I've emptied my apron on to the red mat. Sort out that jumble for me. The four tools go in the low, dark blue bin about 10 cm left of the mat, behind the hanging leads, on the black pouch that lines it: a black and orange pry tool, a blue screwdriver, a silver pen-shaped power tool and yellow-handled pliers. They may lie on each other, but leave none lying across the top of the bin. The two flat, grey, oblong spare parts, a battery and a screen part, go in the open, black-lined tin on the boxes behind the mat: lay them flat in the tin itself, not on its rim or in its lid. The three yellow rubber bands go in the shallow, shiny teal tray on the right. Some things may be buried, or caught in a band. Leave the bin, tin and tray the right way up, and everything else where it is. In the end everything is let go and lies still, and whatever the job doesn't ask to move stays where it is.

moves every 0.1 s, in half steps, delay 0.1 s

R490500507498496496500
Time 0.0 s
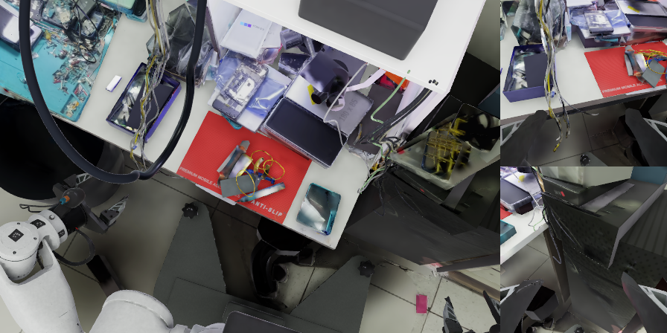C576 R612775252493557582600500508082e548759163 L421777313552559562577499437083e423758205

R481502515499490494500
R458502531497476486500e520476469
R440504545494468480500e532466458
R413508559492458475500
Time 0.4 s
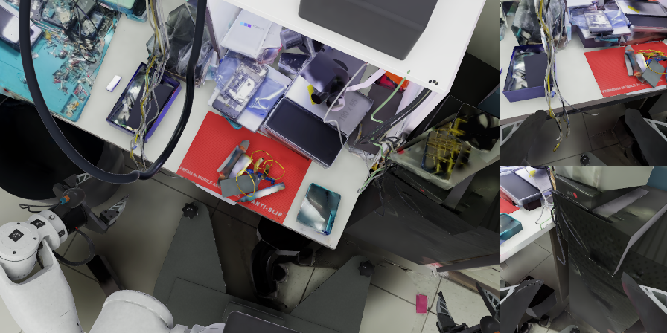C576 R606775257489559580598493519082e551756161 L421777313552559562577499437083e423758205

R400508568491450471500
R397504574493446470500e582470493
R397502576493446470500e604466505
R391510568491448469500
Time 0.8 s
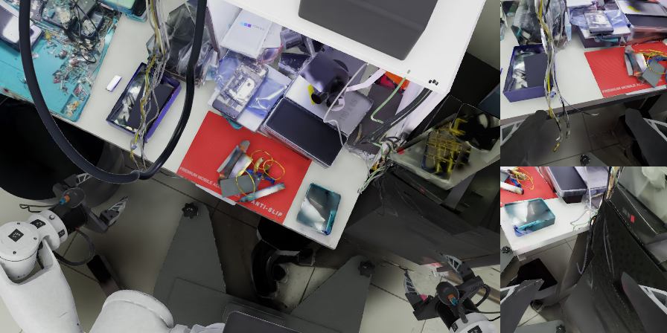C576 R588777271476567570581475552082e565751159 L421777313552559562577499437083e423758205

R391508568491448471500
R389506564492454477492
R393508563494462480492
R387510561495462482488
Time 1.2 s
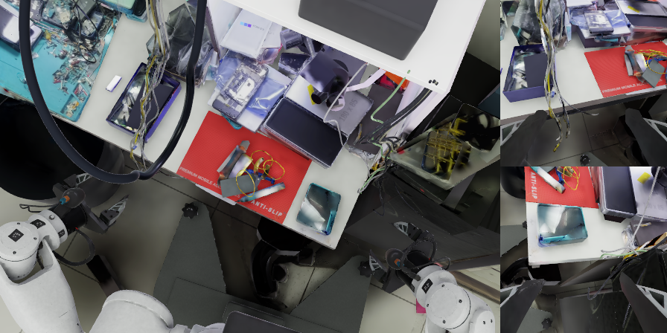C576 R566779284469577555554466577077e586747171 L421777313552559562577499437083e423758205

R388512558495462482491
R390512557495464482488
R391510559495464482492
R389510560495464482488e498504657
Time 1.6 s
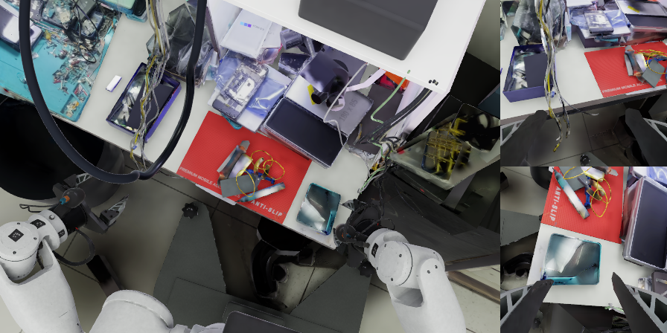C576 R543782296467584543527464590062e595748197 L421777313552559562577499437083e423758205

R390510562495464482492e486492659
R408510553494468485491
R421508543495474487494
R448506529497484490495
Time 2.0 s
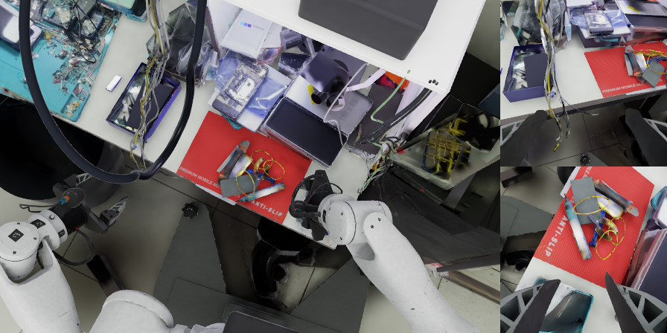C576 R523785307468589532501467594049e592749226 L421777313552559562577499437083e423758205

R467502519499490494500e499470550
R489504508e512472528
R503502505
hold
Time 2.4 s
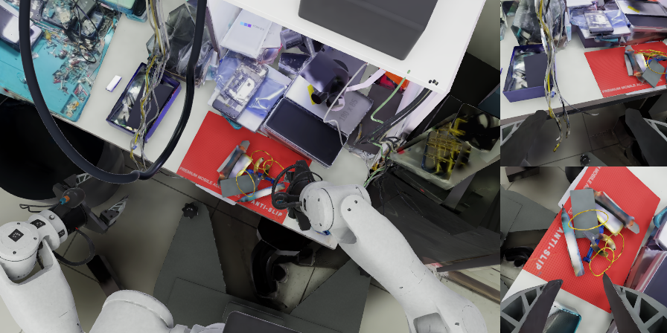C576 R516785310469591529494467594046e589745236 L421777313552559562577499437083e423758205

hold
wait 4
R498504505495498496500
R497508511491498491500
R491518527481500481486
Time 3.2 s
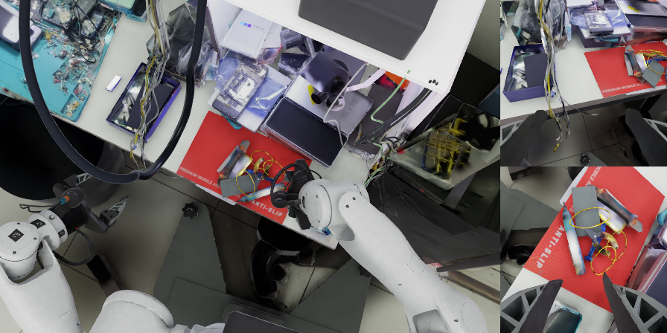C576 R517786311471592527493469595046e589745237 L421777313552559562577499437083e423758205

R488526538474500471486e455434609
R485526544473498469483e441414616
R495526547473498465489
R498518535480500474491
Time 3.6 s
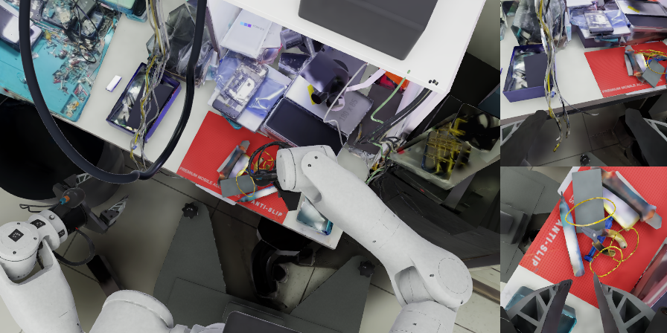C576 R514791316486599510488488599027e580734256 L421777313552559562577499437083e423758205

R502510526489500483495
R503506510495500491500
hold
hold
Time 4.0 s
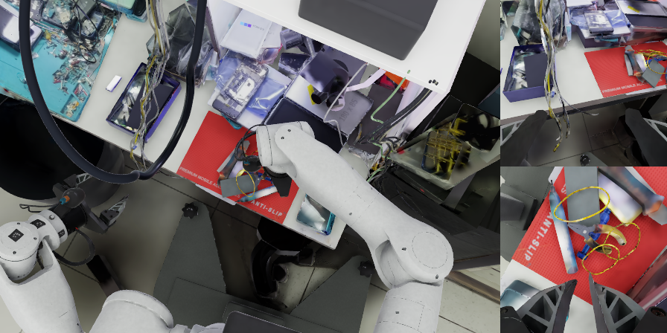C576 R513794322500600500487500599018e570725266 L421777313552559562577499437083e423758205

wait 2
R500508500500506500500
R497516499500512500500
R496534500498526501500
R492548502498536501500e488506502
